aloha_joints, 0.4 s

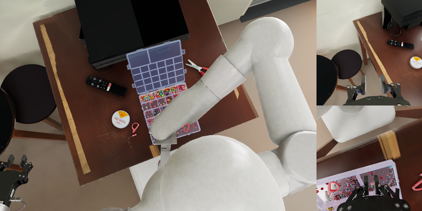R joints 81 10 -118 -115 -4 37 61, 190 15 25, 0 -1 -100, 33 94 0, 11. L joints 61 33 -79 -125 -40 40 -61, 256 433 283, 75 -30 -59, -37 -93 -1, 28. Camera 132 61 1108, 15 -6 -99, -36 -93 0
[1.062, 0.581, -1.374, -2.190, -0.706, 0.699, -1.061, 0.40, 1.415, 0.172, -2.056, -2.005, -0.063, 0.654, 1.071, 0.15]

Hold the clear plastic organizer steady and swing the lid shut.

[1.065, 0.583, -1.374, -2.188, -0.710, 0.696, -1.058, 0.40, 1.465, 0.172, -2.056, -2.015, -0.006, 0.643, 1.052, 0.00]
